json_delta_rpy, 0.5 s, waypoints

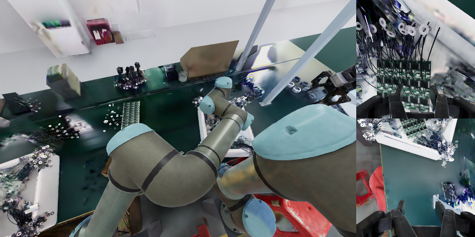R 317 -696 339, 23 -2 -97, 97 -9 23, 58. L 442 -380 54, -23 -8 -97, 91 34 -24, 50. Camera 151 -2 779, 49 -18 -85, -33 -94 0

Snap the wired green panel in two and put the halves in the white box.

{"right": {"position": {"x": -0.2, "y": -1.0, "z": -0.5}, "rotation": {"roll": -0.1, "pitch": -0.1, "yaw": -0.2}}, "left": {"position": {"x": 0.0, "y": 0.0, "z": 30.0}, "rotation": {"roll": -0.1, "pitch": 0.0, "yaw": 0.1}, "grip": 0.65}}
